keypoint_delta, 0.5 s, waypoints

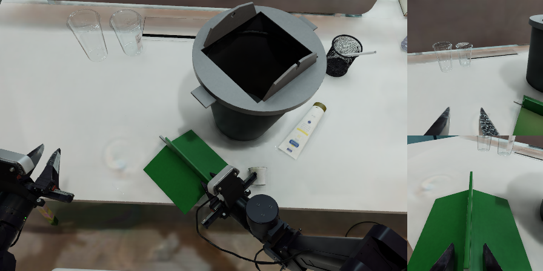R 29 722 229, -66 31 69, 72 0 69, 27. L -285 551 229, 23 17 96, 97 1 -24, 32. Camera 793, 2 90 44, 100 -2 0

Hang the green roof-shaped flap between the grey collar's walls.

R500506503518500515479501479 L500500500505500499496500501
